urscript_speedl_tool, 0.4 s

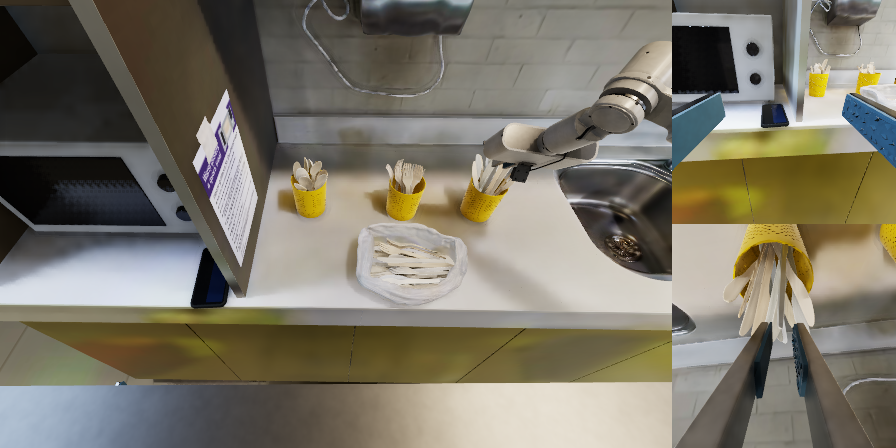R 382 491 567, 4 79 61, -98 -7 17, 16. L -282 546 97, 8 -1 100, 100 0 -8, 94. Base. Head 0 52. Camera 681, 0 78 62, 100 0 0

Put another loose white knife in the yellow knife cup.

speedl(in_tool([0.053, 0.006, -0.060, 0.05, 0.05, 0.14]), a=5) # right
rq_move(208) # right
speedl(in_tool([0.000, 0.000, 0.000, 0.00, 0.00, 0.00]), a=5) # left
rq_move(0) # left
set_base([0.000, 0.000, 0.000])
set_head([0.00, 0.00])
